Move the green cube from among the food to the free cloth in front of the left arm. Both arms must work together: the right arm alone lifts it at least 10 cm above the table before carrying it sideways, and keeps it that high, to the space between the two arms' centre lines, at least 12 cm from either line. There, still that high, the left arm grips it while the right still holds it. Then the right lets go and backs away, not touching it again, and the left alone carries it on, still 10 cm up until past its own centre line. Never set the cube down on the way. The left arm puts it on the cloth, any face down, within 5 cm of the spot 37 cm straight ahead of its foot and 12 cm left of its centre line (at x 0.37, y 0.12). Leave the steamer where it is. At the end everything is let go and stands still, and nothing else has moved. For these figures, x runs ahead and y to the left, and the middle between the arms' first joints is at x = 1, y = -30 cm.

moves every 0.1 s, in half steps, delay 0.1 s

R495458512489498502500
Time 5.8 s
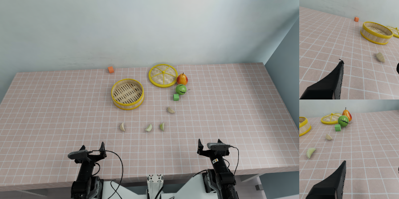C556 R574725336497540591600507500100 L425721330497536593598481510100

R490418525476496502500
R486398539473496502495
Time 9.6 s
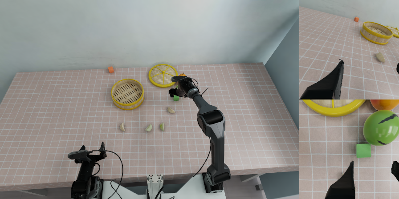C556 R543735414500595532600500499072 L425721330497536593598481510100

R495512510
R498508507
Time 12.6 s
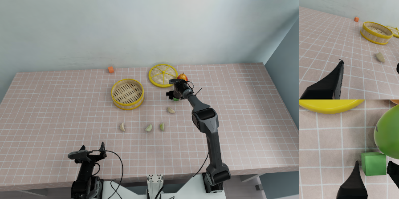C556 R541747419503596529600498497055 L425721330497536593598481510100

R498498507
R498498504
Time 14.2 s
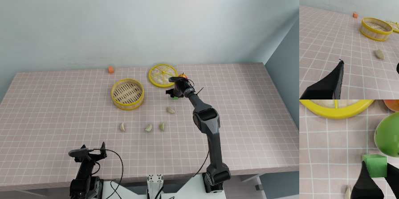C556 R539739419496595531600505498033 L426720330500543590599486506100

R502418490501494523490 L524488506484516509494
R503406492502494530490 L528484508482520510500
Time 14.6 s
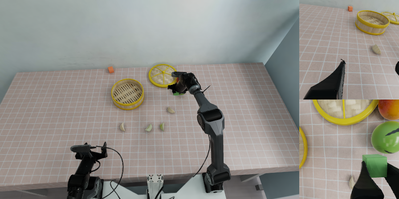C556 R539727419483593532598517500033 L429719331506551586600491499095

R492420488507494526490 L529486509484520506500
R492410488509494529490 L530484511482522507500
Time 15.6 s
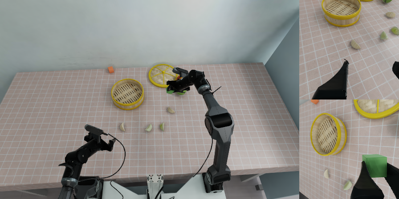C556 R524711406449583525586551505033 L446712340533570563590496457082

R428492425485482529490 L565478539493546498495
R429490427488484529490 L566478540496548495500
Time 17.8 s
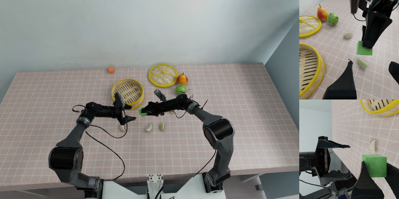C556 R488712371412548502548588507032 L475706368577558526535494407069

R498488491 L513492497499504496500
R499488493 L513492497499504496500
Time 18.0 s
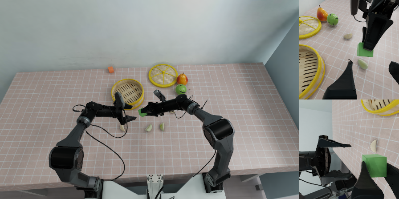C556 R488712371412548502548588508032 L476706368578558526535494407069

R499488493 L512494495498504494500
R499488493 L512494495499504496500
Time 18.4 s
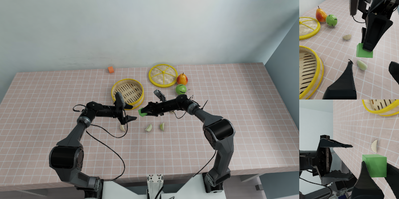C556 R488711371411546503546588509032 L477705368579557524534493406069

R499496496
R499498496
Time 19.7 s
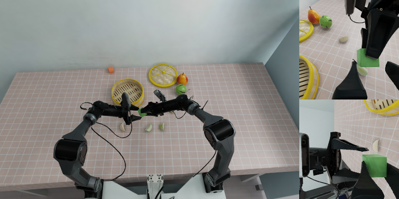C556 R487710370411546502546588509032 L484710369581556519527494404056

L510512515
L510512515
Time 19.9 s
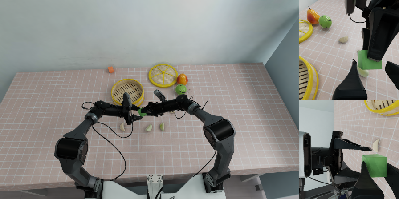C556 R487710370411546502546588509032 L485711370581556519527494404056

L510510515504498502500
L508508512
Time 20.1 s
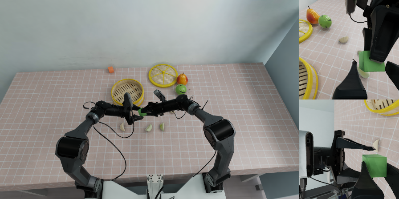C556 R487710370411546502546588509032 L486712371581556519527494404056

L503504510
L499502508
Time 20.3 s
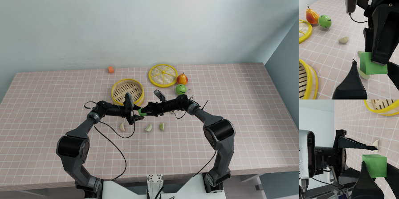C556 R487710370411546502546588509032 L487713371581556519527494404056

L498500507
L497500508
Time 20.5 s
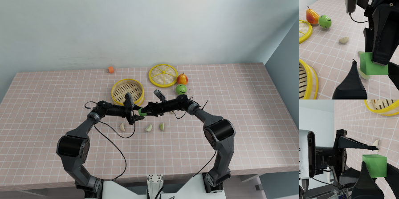C556 R487710370411546502546588509032 L487713371581556519527494404056

L497500508
L497500505
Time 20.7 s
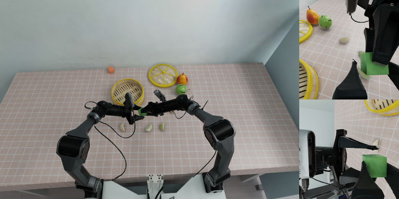C556 R487710370411546502546588509032 L487713371580556520527495404056

hold
hold
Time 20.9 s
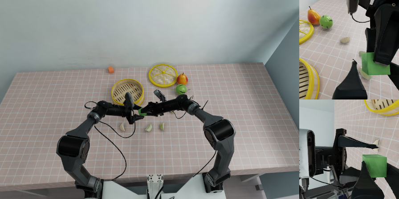C556 R487710370411546502546588509032 L487713372580556520528495404056

L500500500500500500463
L500500500500500500463
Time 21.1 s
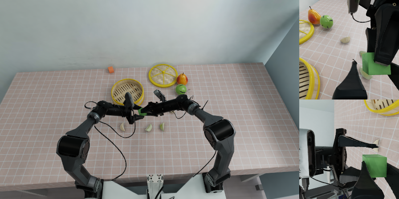C556 R487710370411546502546588509032 L487713372580556521528496404042

L500500500500500500476
L497500503500500500486
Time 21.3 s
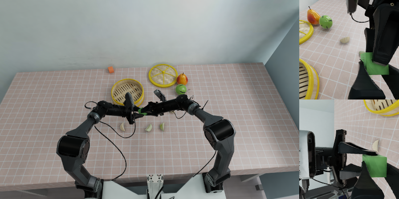C556 R488710371411546503546588509032 L487713371580556520527495404033

L497500503500500500486
L498500501500500500486
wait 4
R499500498500498500523
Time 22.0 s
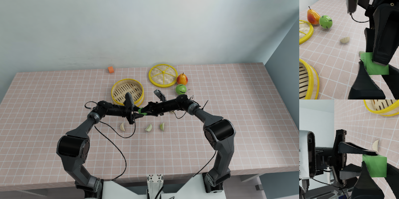C556 R488710371411546503546588509032 L487713371580556520527495404033

R499500498500500500523
R500500500500500500516
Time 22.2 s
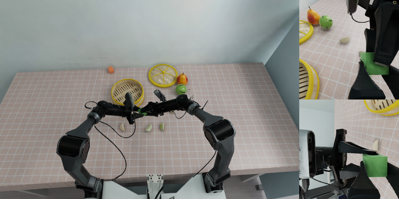C556 R487710370411545501545589509052 L487713372580556520527495404033

R502502506
R502502506
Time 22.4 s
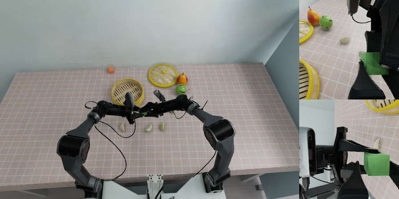C556 R487710370411545501545589509053 L487713372580556520527496404033

R502502506
R502502506
R522492505500502500514
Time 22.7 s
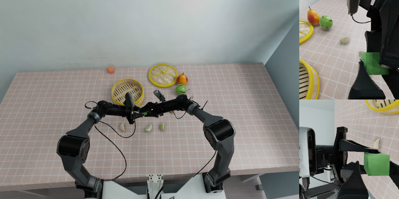C556 R487710370411545501545589509053 L487713372580556520527496404033

R542482503500502500514
R561472500500500500507 L470500499497490503490
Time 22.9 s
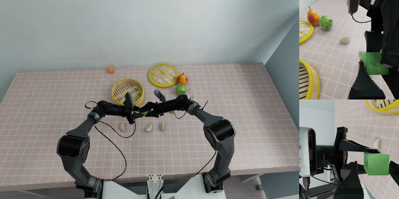C556 R489709370411545502545589509066 L487713372580556520527496404033

R571466497 L440502501494480505490
R571468494499502498500 L418502502491472508490
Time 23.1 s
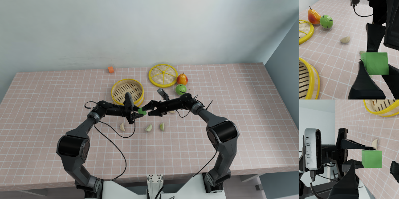C556 R495706370411545503545589509067 L484713372579557522530494405033

R567472492500504497500 L409502502492468509490
R556478494502506496500 L409502502492468509490
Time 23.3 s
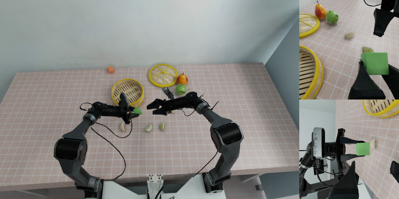C556 R500703370411546504546588509067 L477713372576559527538493408033

R546482495503506497500 L409502502491468511490
R534486497502506499500 L409502502491468511490
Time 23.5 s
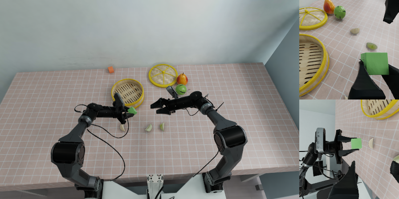C556 R505701370412546507547588509067 L467713373571562533548491413033

R529490496500506497500 L408502500491468511490
R520494496 L408502500489468509490
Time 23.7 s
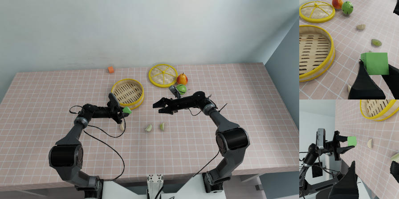C556 R507700370412547509548587509067 L460713373566565538556491418033

R517496496499504498500 L408502500489468509490
R513498497 L409502499489468509490
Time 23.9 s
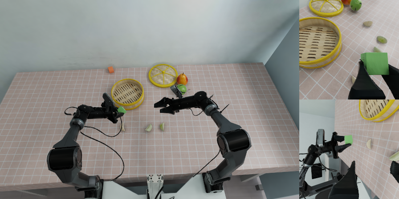C556 R508699370412547509548587509067 L454713374563567541562490422033

R511498498 L410504496489470509490
R507500499 L411504495489470509490
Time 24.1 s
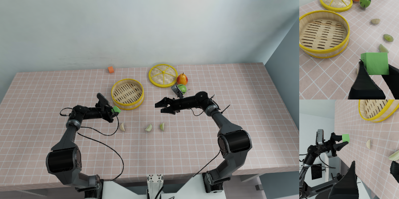C556 R509699370412547510548587509067 L447713374557569544569489428033

R504500499 L411504495489470509490
L412502496489470509490
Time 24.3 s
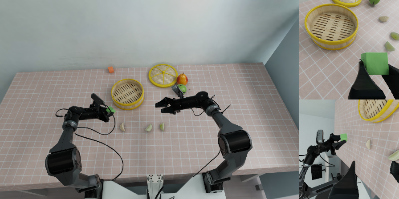C556 R509699370412547510548587509067 L440714374552572547575489434033

L412502496492470509490
L412502499492470509490
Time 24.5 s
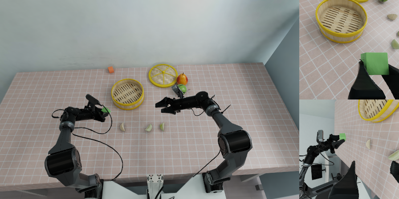C556 R509699370412547510548587508067 L433715374546574548580488441033

L411506500492470509490
L410510503491468511490
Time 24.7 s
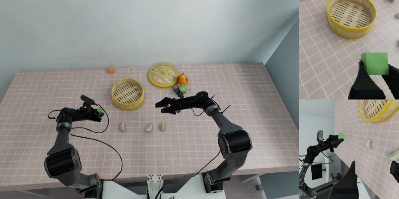C556 R509699370412547510548587508067 L426716374541576550585489448033

L410518503491468511490
L412530505491468511490
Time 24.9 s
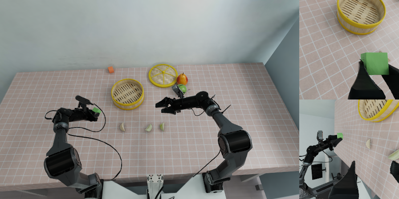C556 R509699370412547510548587508067 L418717374534579551590489457033

L410538506491468511490
L415544505491468511490
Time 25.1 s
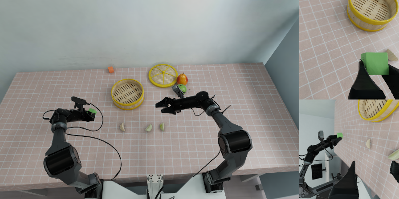C556 R509699370412547510548587508067 L413719374529581551592490463033

L417550505491468511490
L425560504491466511490
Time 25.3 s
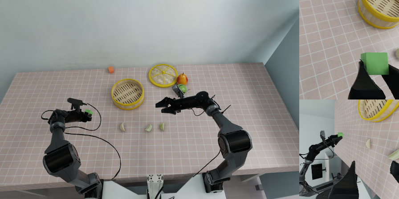C556 R509699370412547510548587508067 L407723375523583551595492471033

L433568502491466511490
L445576500491468511490
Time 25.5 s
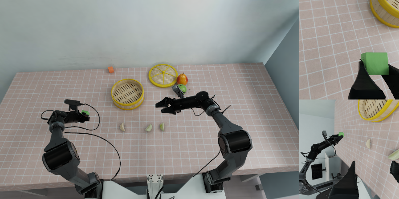C556 R509699370412547510548587508067 L401728375516585551598493480033

L452580499489468509490
L462576499492476509490
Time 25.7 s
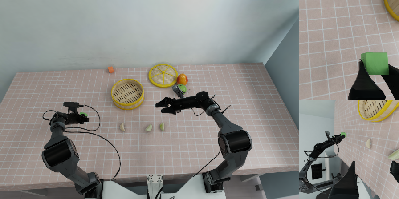C556 R509699370412547510548587508067 L397734375510586550599495489033

L472572498495482507490
L483562499497492505490
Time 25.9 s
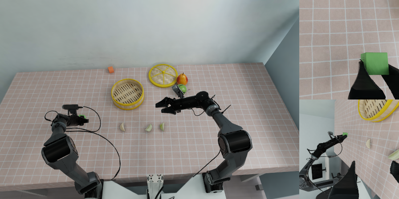C556 R509699370412547510548587508067 L394740374505588548600497495033

L491554502
L496542501
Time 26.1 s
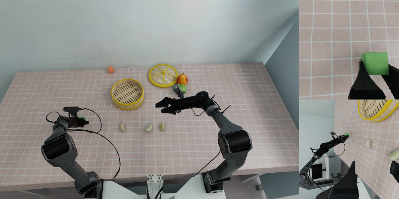C556 R509699370412547510548587508067 L394745374504588547600497497033

L498536501
L497526500
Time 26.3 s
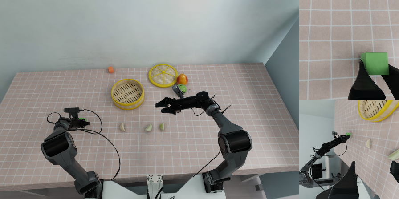C556 R509699370412547510548587508067 L393747375504588548600497496033

L497520500
L499512498500498500524
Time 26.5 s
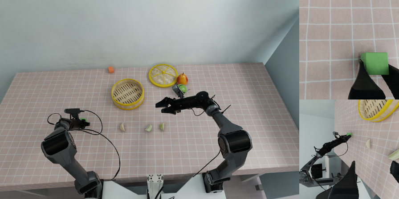C556 R509699370412547510548587508067 L393749375504588548600497496035

L499508498498498501524
L499506496498498501517
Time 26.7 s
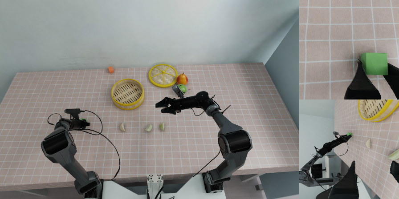C556 R509699370412547510548587508067 L393749375504588548600497496054

L499506496
L499506496
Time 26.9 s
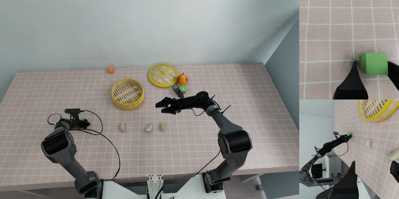C556 R509699370412547510548587508067 L393749375504588548600497497055

L499506496
L500506497
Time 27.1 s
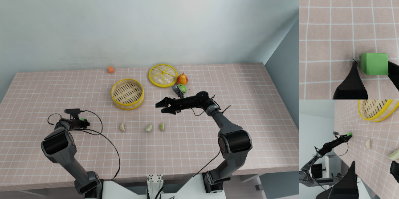C556 R509699370412547510548587508067 L393749375504588548600498497055

L501484492498500501513
L502462487500500500513
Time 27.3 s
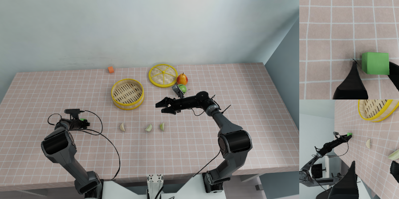C556 R509699370412547510548587508067 L393749375503588548600498498061

L503438482500502500508
L503426482
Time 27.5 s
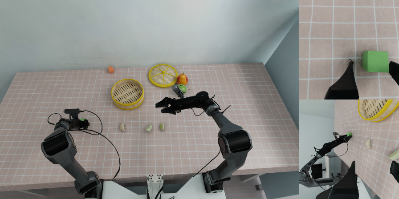C556 R509699370412547510548587508067 L393746373502588547600499497067

L503428485
L498436489
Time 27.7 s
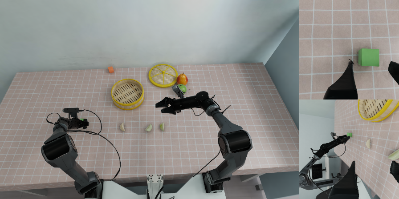C556 R509699370412547510548587508067 L394741372503588547600498496068

L496454493
L496460493
